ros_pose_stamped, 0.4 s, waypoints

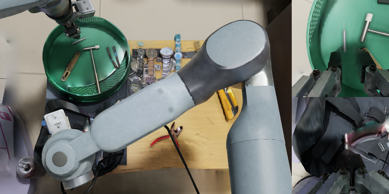R 215 136 41, 10 16 -98, 37 -92 -11, 2. L 549 122 62, 6 -12 -99, -90 -44 0, 18. Camera 153 1 914, 24 -10 -97, -1 -100 9
right_pose: {position: {x: 0.2149, y: 0.1359, z: 0.0409}, orientation: {x: -0.979, y: -0.183, z: -0.064, w: 0.068}}
right_gripper: {position: 0.0017}
left_pose: {position: {x: 0.5494, y: 0.1223, z: 0.0618}, orientation: {x: 0.846, y: -0.528, z: 0.057, w: 0.034}}
left_gripper: {position: 0.0176}

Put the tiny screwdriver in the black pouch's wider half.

right_pose: {position: {x: 0.2144, y: 0.1373, z: 0.0275}, orientation: {x: -0.980, y: -0.179, z: -0.062, w: 0.066}}
right_gripper: {position: 0.0000}
left_pose: {position: {x: 0.5493, y: 0.1220, z: 0.0615}, orientation: {x: 0.850, y: -0.522, z: 0.059, w: 0.035}}
left_gripper: {position: 0.0173}
